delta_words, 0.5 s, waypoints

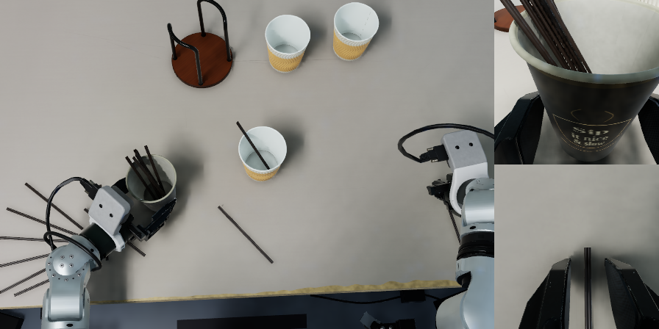R 307 927 281, -9 90 42, 98 0 22, 22. L -139 898 265, 63 26 73, 76 -1 -65, 61. Camera 939, 0 95 32, 100 0 0

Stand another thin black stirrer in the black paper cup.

R up 13 tipaway 0 close 22 L right 0 close 3
